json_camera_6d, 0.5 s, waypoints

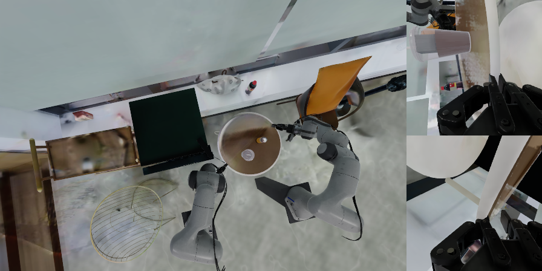R 626 -89 1560, -87 -22 44, -49 28 -82, 26. L 201 260 1541, 71 -63 32, -22 23 95, 9. Camera 2034, 0 -10 -100
{"right": {"position": [0.626, -0.089, 1.560], "rotation": [-0.054, 0.934, 0.354, -0.492, 0.284, -0.823], "gripper": 0.026}, "left": {"position": [0.201, 0.260, 1.541], "rotation": [0.668, 0.743, -0.027, -0.221, 0.234, 0.947], "gripper": 0.009}}

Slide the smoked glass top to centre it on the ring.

{"right": {"position": [0.627, -0.088, 1.564], "rotation": [-0.042, 0.942, 0.332, -0.480, 0.273, -0.834], "gripper": 0.037}, "left": {"position": [0.199, 0.259, 1.548], "rotation": [0.679, 0.734, -0.030, -0.219, 0.242, 0.945], "gripper": 0.000}}
